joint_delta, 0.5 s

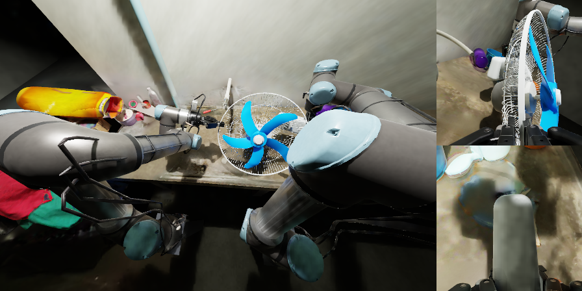R joints 67 -68 87 -104 -107 263, 582 -464 171, -18 -24 -96, -95 28 11, 46. L joints 75 -68 118 -185 -155 -166, 513 23 246, 4 -95 -30, -87 -18 47, 11. Camera 91 -16 746, 50 8 -86, 8 -100 -5

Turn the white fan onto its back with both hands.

R517581416576434496460 L486582489356491335490
